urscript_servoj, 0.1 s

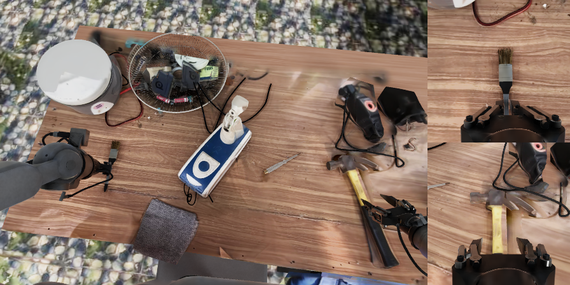R joints -152 30 100 119 64 -31 -19, 346 -451 69, 60 18 -78, 30 -95 1, 59. L joints 90 27 -29 -121 -134 25 -29, 377 356 22, 27 -1 -96, 0 -100 1, 10. Camera 128 -4 927, 38 4 -93, 9 -100 0
servoj([-2.6446, 0.5248, 1.7530, 2.0742, 1.1093, -0.5419, -0.3372]) # right
rq_move(82) # right
servoj([1.5784, 0.4645, -0.5039, -2.1127, -2.3353, 0.4325, -0.4982]) # left
rq_move(225) # left

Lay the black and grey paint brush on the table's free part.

servoj([-2.6428, 0.4994, 1.7043, 2.0656, 1.1256, -0.5259, -0.2872]) # right
rq_move(87) # right
servoj([1.6320, 0.4930, -0.5033, -2.0936, -2.3191, 0.3974, -0.4718]) # left
rq_move(255) # left
